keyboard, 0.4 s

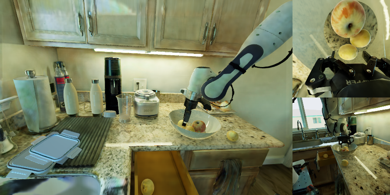R 259 375 666, -11 99 10, -35 5 -93, 83. Camera 439, 2 32 95, 100 -5 0

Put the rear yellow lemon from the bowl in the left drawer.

> f6
